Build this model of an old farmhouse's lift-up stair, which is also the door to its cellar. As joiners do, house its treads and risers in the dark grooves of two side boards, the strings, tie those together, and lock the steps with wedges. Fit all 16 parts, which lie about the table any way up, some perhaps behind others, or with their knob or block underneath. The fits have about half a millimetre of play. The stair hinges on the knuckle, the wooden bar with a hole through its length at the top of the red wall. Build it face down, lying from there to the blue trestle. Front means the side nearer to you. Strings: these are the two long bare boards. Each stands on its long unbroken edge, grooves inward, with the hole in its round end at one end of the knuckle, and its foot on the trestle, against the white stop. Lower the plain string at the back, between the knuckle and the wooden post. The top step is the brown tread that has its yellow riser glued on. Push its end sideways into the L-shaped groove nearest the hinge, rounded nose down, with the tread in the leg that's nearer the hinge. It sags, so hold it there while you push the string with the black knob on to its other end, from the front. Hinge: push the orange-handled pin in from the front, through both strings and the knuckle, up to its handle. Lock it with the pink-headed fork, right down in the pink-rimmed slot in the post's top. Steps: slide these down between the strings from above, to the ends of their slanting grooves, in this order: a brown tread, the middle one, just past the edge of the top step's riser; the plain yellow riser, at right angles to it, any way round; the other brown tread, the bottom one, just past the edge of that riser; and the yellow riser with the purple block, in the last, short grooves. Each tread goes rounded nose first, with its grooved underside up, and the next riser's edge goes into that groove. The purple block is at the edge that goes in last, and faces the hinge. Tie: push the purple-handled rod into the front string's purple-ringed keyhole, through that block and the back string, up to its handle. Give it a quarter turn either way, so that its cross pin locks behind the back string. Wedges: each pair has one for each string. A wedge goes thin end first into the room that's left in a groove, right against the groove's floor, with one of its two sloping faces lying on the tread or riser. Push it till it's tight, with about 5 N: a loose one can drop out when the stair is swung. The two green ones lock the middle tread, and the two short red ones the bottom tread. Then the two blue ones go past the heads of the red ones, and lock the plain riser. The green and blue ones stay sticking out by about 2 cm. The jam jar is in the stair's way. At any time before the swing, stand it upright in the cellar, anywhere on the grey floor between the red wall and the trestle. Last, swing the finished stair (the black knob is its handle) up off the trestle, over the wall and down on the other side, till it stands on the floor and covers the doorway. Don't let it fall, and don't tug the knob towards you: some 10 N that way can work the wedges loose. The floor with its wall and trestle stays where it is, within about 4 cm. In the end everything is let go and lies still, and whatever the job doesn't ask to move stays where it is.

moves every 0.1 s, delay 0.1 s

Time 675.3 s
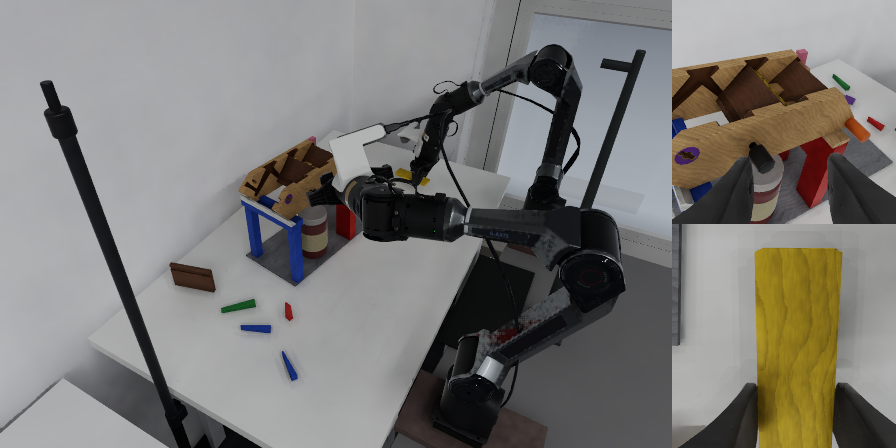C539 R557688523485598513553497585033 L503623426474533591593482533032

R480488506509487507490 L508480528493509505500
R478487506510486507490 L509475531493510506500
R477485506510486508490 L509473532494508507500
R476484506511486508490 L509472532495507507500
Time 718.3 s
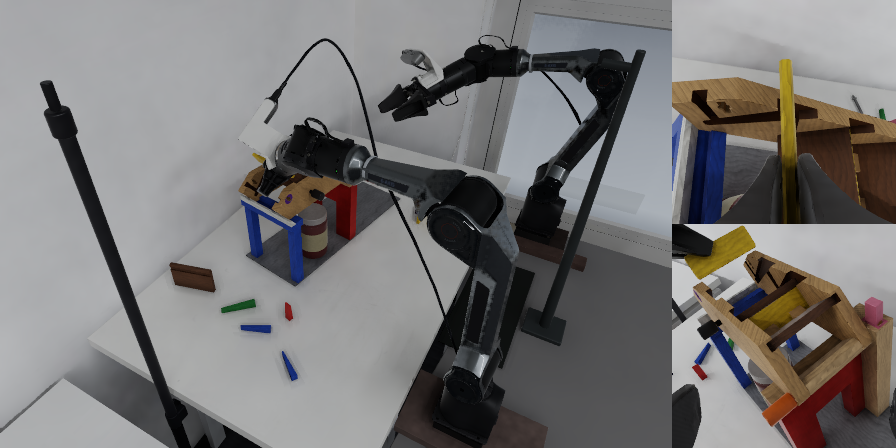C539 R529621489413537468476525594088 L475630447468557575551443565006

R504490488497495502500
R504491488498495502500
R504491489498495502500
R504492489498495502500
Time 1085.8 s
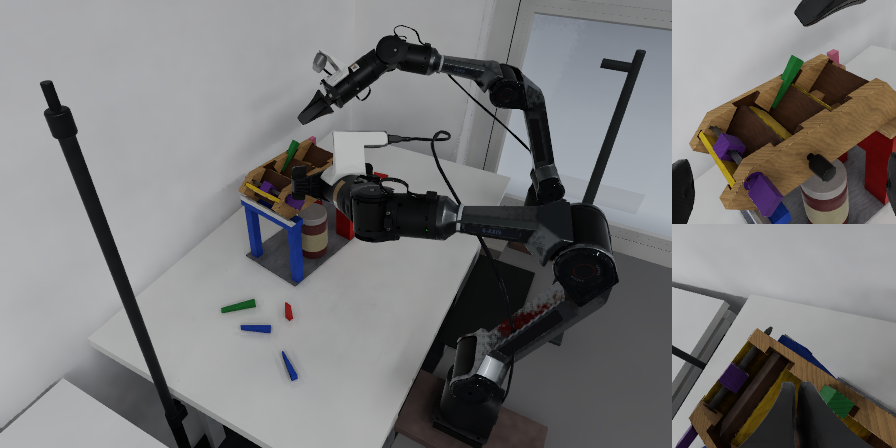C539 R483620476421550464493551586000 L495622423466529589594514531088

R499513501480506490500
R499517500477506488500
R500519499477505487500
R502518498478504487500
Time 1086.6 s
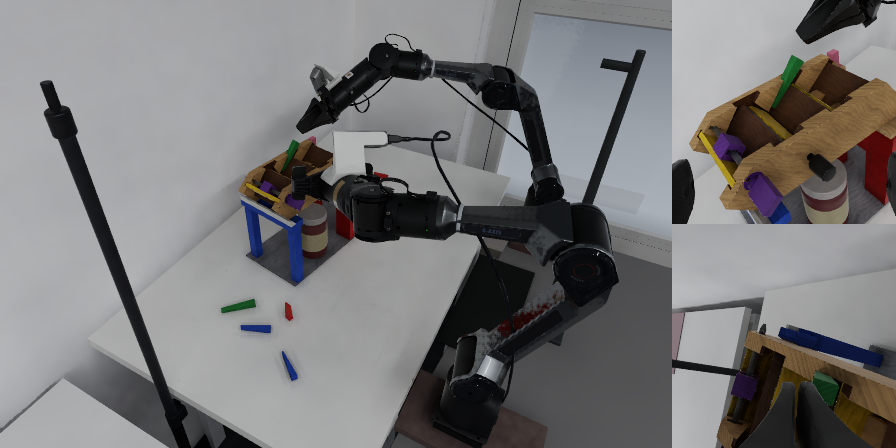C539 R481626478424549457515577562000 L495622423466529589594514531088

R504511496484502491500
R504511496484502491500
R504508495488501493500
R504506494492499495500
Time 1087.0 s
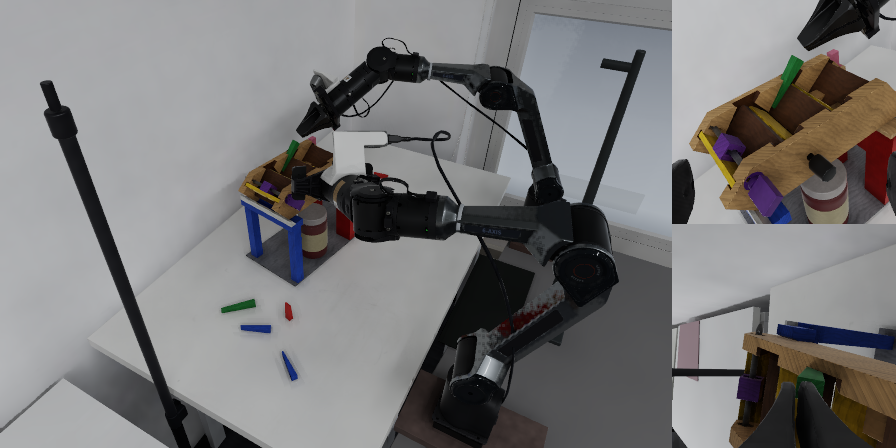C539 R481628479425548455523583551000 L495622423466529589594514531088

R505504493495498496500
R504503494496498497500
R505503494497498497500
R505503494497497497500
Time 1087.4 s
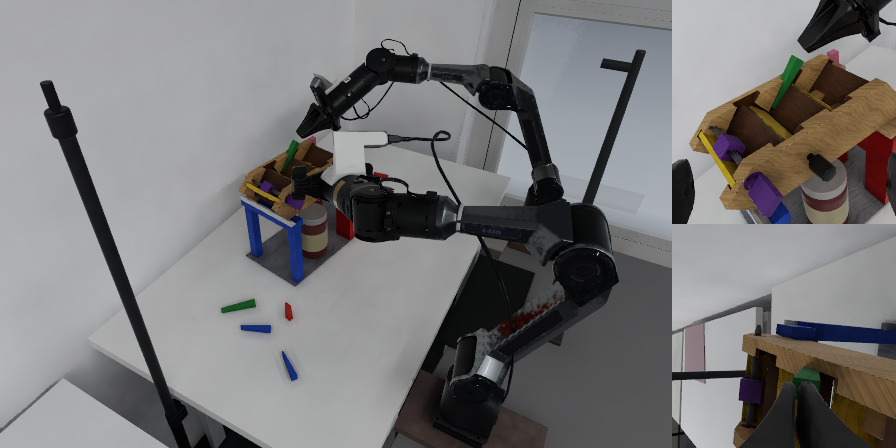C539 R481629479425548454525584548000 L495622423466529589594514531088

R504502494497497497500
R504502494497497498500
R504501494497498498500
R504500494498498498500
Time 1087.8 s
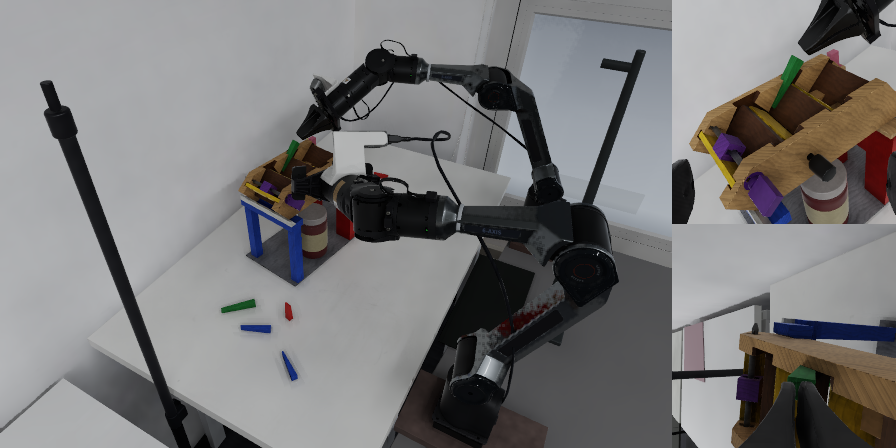C539 R481629479426549454525584548000 L495622423466529589594514531088

R504500494498498498500
R504500494497498498500
R504500494498497499500
R504500494498497499500
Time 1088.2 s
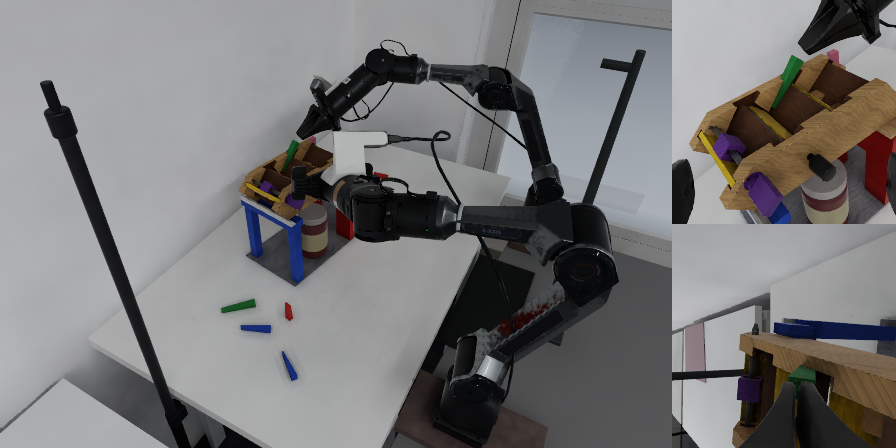C539 R481629479426549454526584547000 L495622423466529589594514531088

R504500494498497499500
R504500494498497499500
R504500494498497498500
R504500494498498498500
R504500494498498498500
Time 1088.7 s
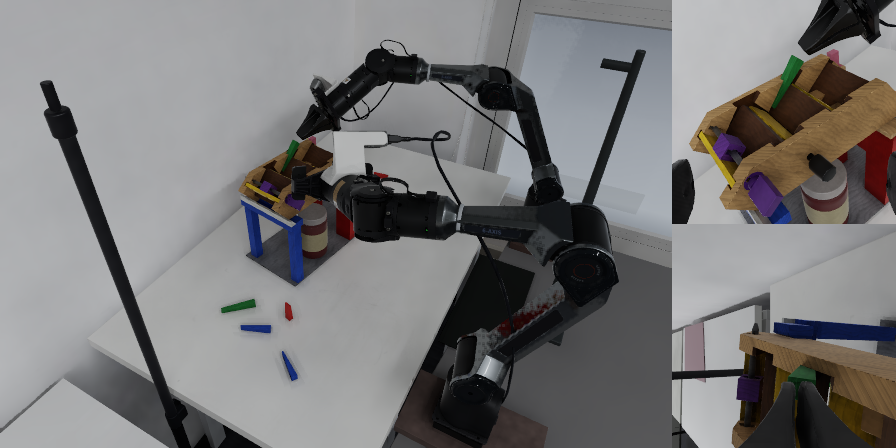C539 R481629479426549454526584548000 L495622423466529589594514531088

R504500494498497499500
R504500494498497499500
R504500494498497499500
R504500494498497499500
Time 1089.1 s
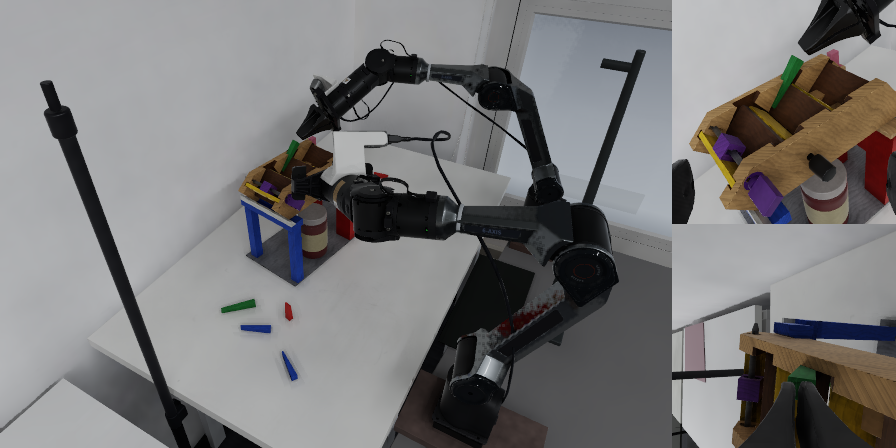C539 R481629479426549454526584548000 L495622423466529589594514531088

R504500494498497499500
R504500494498498499500
R504500494498498498500
R504500494498498498500
R504499494498498499500
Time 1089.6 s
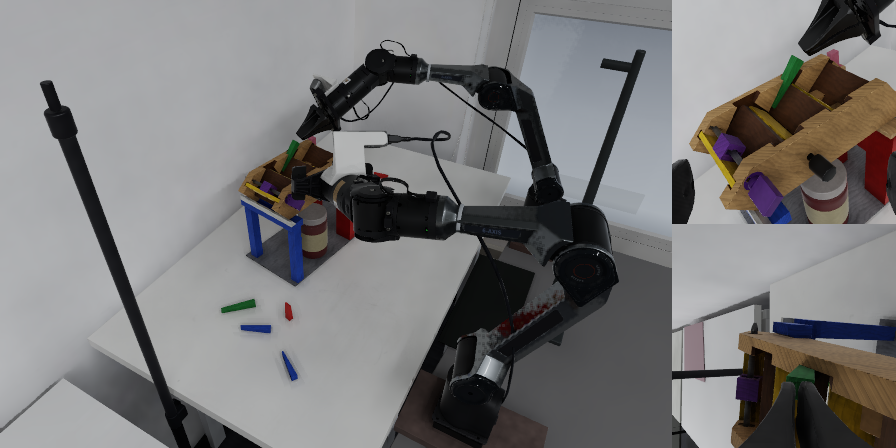C539 R481630479426549454526584547000 L495622423466529589594514531088

R504499494498497499500
R504499494498497499500
R504499494498497499500
R504499494498497499500
R504499494498497499500
R504499494498497499500
R504499495
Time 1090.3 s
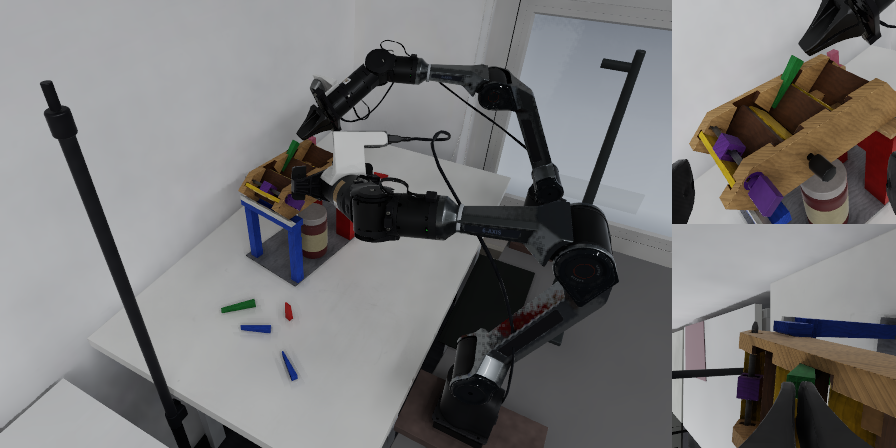C539 R481630479427549453526584547000 L495622423466529589594514531088

R503499497
R502499498
hold
hold
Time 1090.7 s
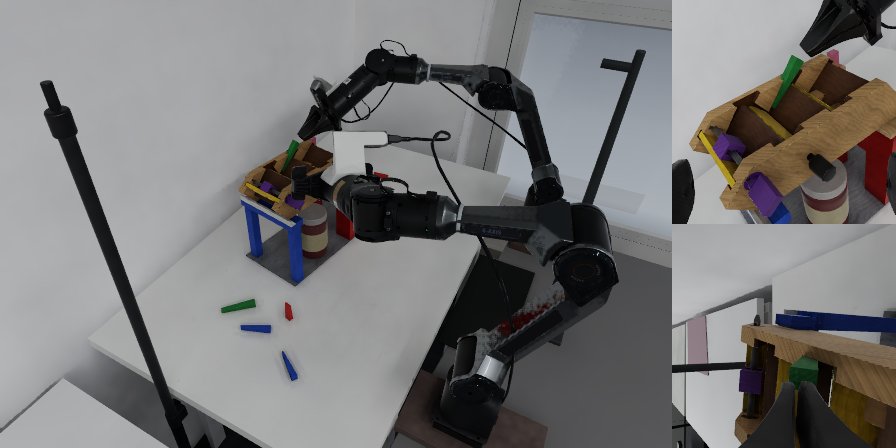C539 R482630478427549451526585547000 L495622423466529589594514531088

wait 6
R499501501
R497502501501500501500
R496502502502501501500
R495503503
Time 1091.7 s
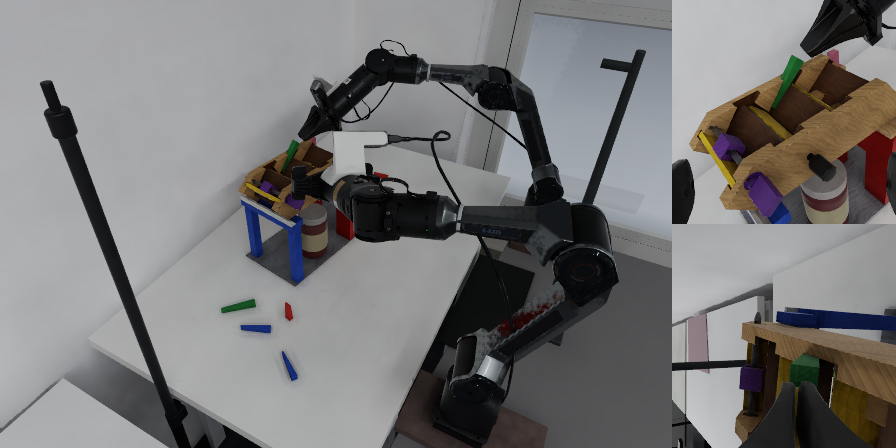C539 R482630478428549451525585547000 L495622423466529589594514531088

R495503503
R495503502
R496502503
R496502503
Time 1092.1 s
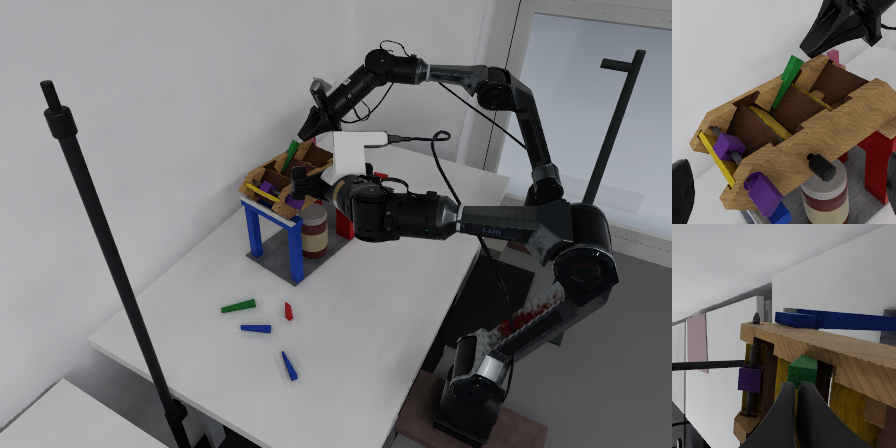C539 R482630478428549451525585547000 L495622423466529589594514531088

R496501502
R496501502
R496501502
R496501502
R496501502
R497501502
R498501501
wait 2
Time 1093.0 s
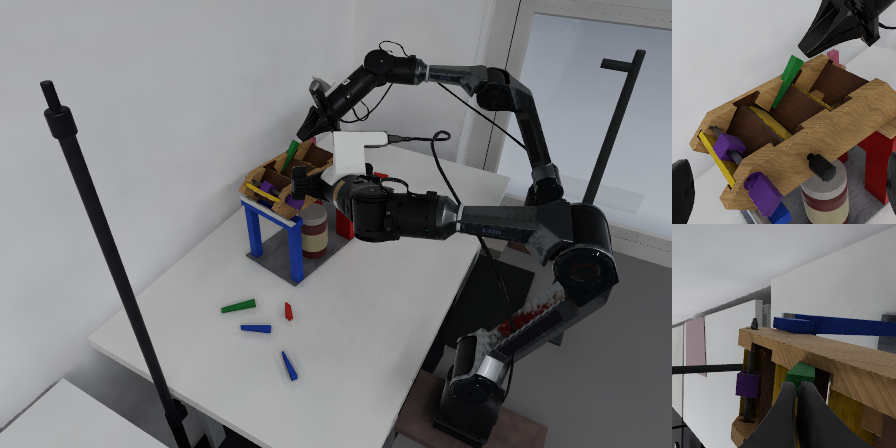C539 R481630479427549452525584547000 L495622423466529589594514531088

hold
R498502498
R497503497
R496504496
R496505495
R496503496
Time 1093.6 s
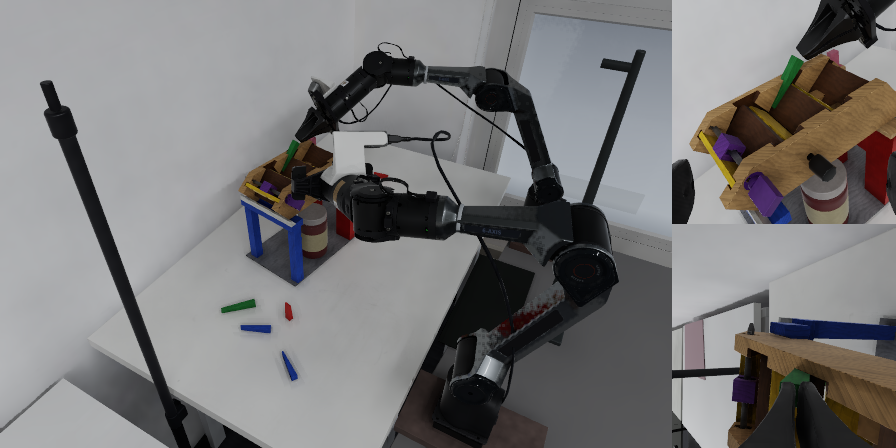C539 R480632479427549453526584547000 L495622423466529589594514531088

R496502497
R497500498
R499501498
R500502498
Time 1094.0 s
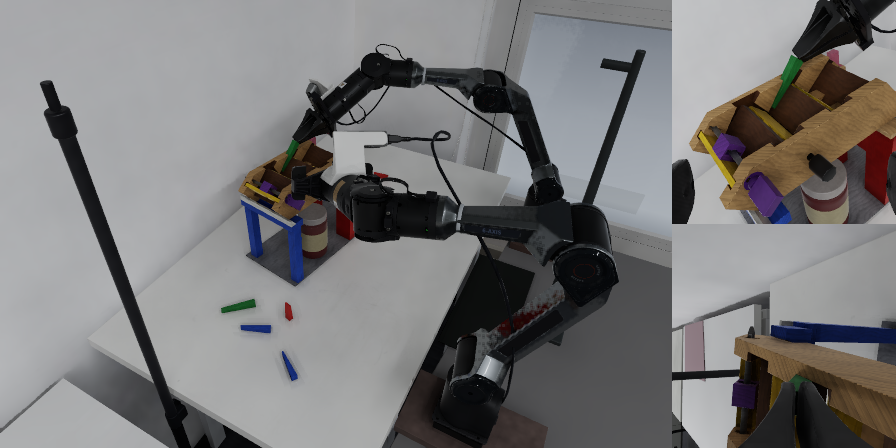C539 R479632478426548453525584547000 L495622423466529589594514531088

R500502498
R500502498
R500502498
R500502498
R500502498
R500502498
R500501498
R500501498
R500501498
R500501498
R500504497
R500506496500499499500
R500509494500498498500
R500511493500498497500
R500513492500498497500
R500515491499498496500
R500515491499498496500
R501514491499498497500
R501514491500498497500
R500514491500498497500
R500515491499498496500
R501515491499498496500
R501514491499498497500
R500514491500498497500
R500514491500498497500
R501514491500498497500
R501514491500498497500
R500514491500498497500
R500515491500498497500
R500516491499498496500
R500517490499498496500
R500516490500498496500
R500516490500498496500
R500516490499498496500
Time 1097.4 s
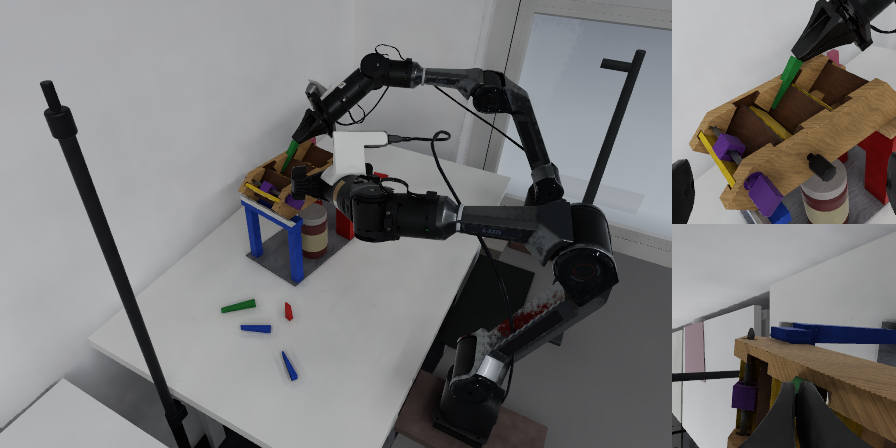C539 R479632478426549453526584547000 L495622423466529589594514531088

R500516490499497496500
R500516490500497496500
R500516490500497496500
R500516490499498496500
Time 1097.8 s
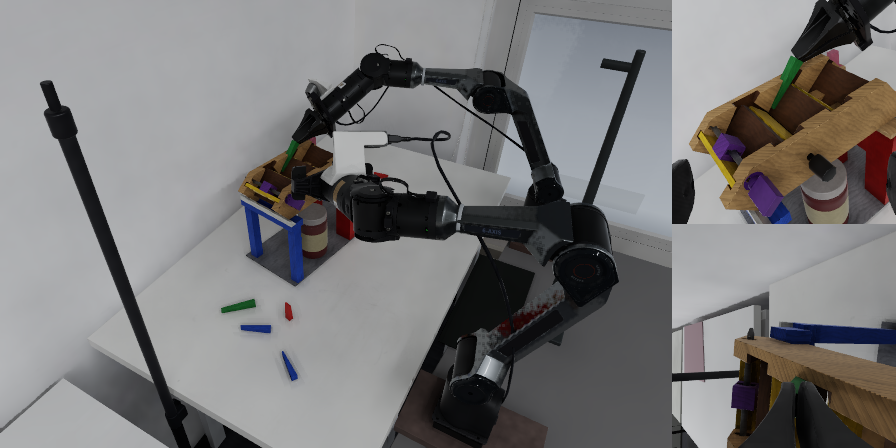C539 R479632478426549453526584547000 L495622423466529589594514531088

R500516490499498496500
R500516490499498496500
R500516490499498496500
R500516490499498496500
R500517490499498496500
R500516491499498497500
R500512493499498497500
R500508495500499498500
R500505497500499499500
R500501500500500500500
hold
R500502499
R500502499
R500502499
R500502499
R500502499
R500502499
R500502499
R500502499
R500502499
R500502499
R500502499
R500502499
R503498503
R506494507
R509491510
R512488513
R511488511
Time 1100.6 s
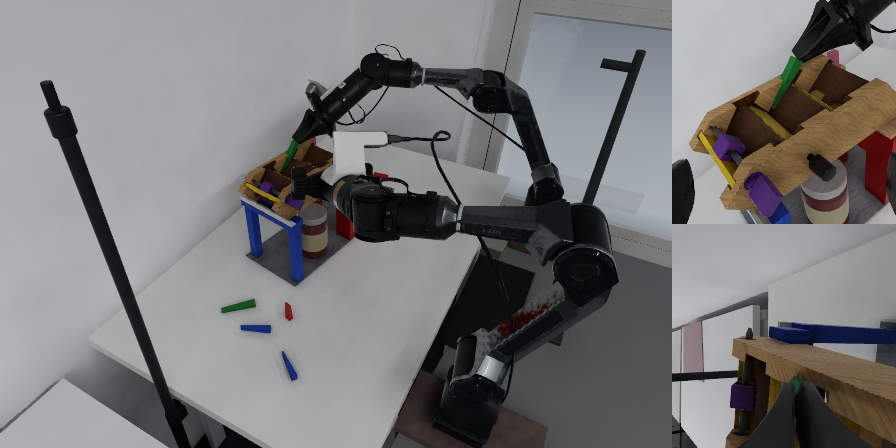C539 R479633479427550453526584547000 L495622423466529589594514531088

R509486509
R507484509
R506483509
R506483509
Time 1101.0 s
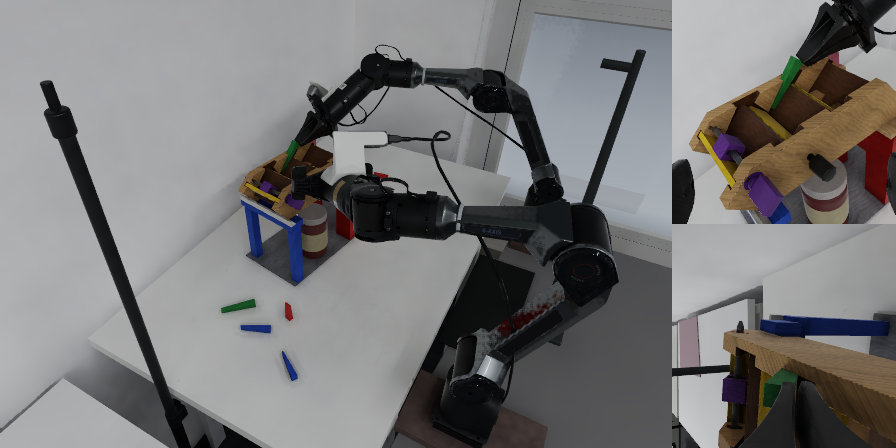C539 R480633479428551452527584547000 L495622423466529589594514531088

R506483510
R506483510
R506483509
R506483509
R506483509
R506483509
R506483510
R506482510
R506482510
R506482510
R506482509
R506482509
R505484508
R504486507
R504486506
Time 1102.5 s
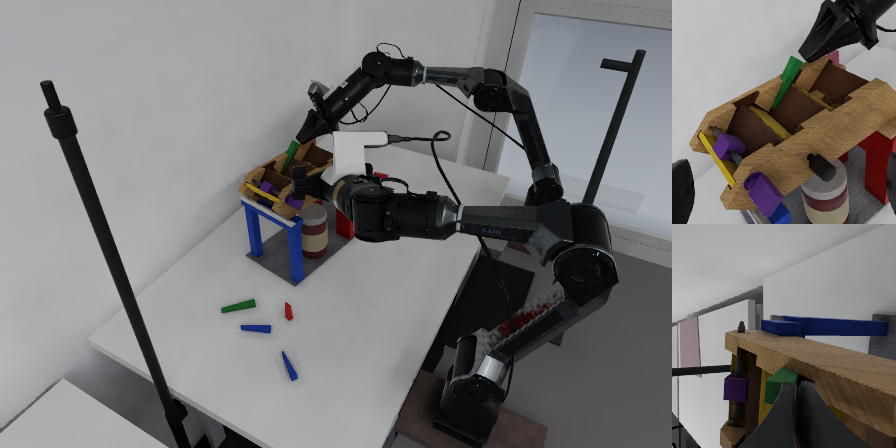C539 R481632480428551452527584548000 L495622423466529589594514531088

R504487506
R504486506
R504487506
R504487506
R504487506
R503487506
R503487506
R503489505
R502489504
R502490503
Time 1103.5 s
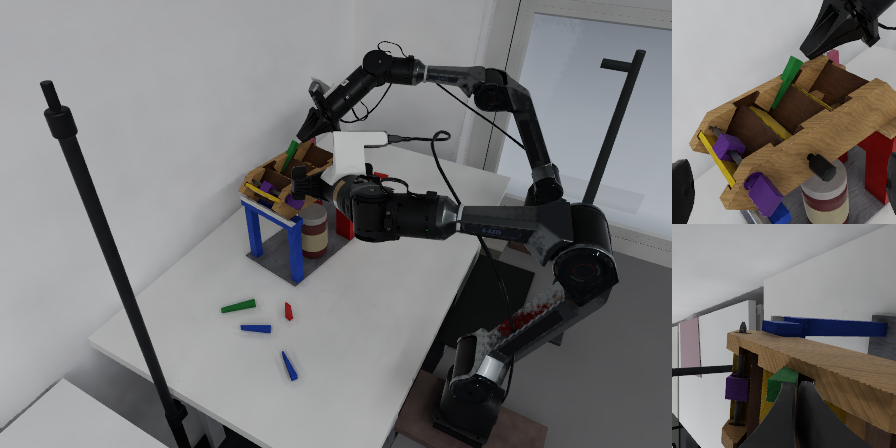C539 R481632480428550452527584548000 L495622423466529589594514531088

R502490503
R502490504
R502490504
R502490503
R502490503
R502490503
R502490503
R502490503
R501492503
R500494502
R500496501
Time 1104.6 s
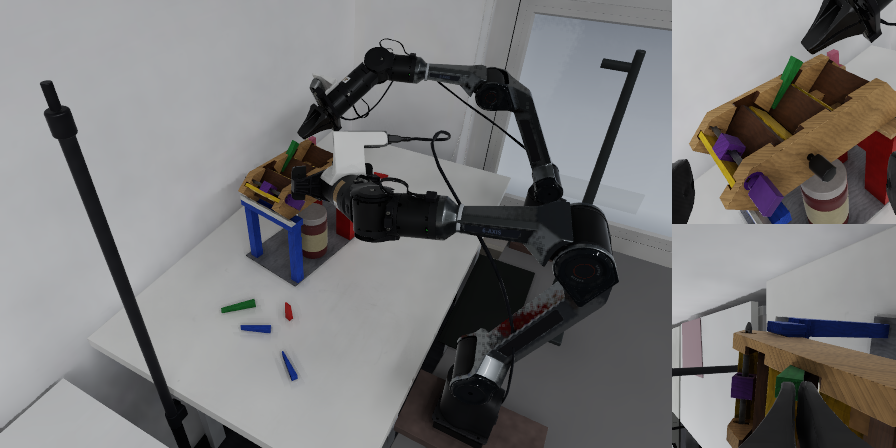C539 R482630481427550453526584548000 L495622423466529589594514531088

R500498500
hold
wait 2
R506494502502498502540 L496506497498497496460
R512490504505497505540 L491511495496495492460
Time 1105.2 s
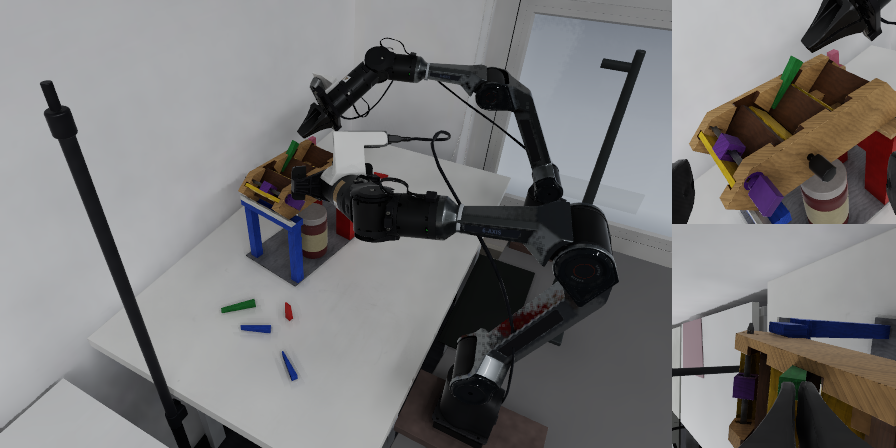C539 R482629481427549453526584548011 L495622423466530589594513531074

R521487506509495508540 L485518491494491488460
R525487507511494510540 L480522489493488486480
R529488508513493512540 L476524485493484485492
R531488509514494513528 L474525482493483484500
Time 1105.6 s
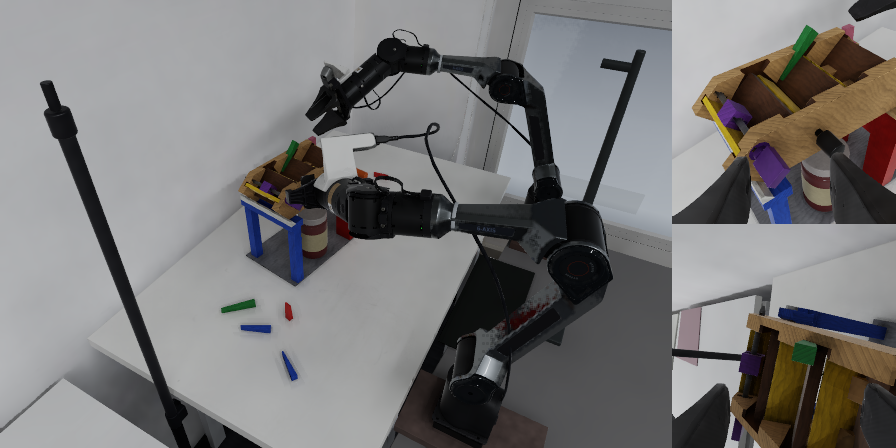C539 R491623483426547452513580559077 L491628420462541583592503540035

R532490509515494513511 L473523480493481485500
R533492508516494513500 L471522478493480486500
R533496507516495513500 L469519475494478488500
R533500506516495512500 L468517474494477489500
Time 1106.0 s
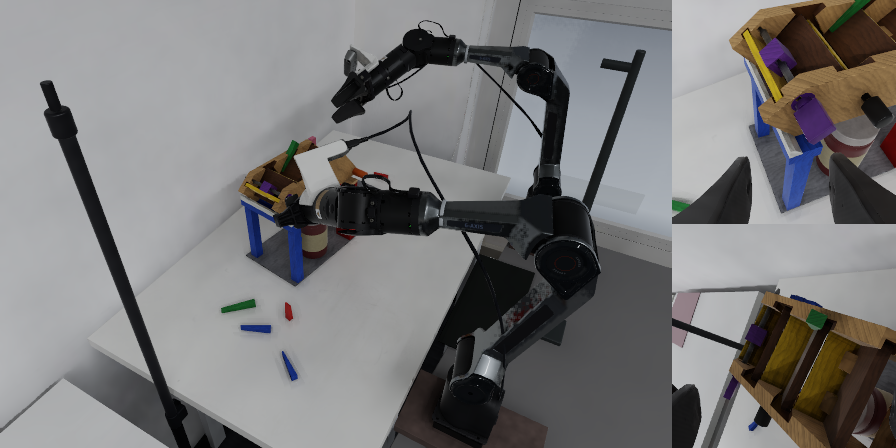C539 R503617485422543454495569572088 L485635415457554572582490556034

R533504506516496512500 L466514471495475491500
R533506505515496511500 L464511470495475493500
R520509504510497507500 L472505477497481498500
R516512503508497505500 L473501478497483500500
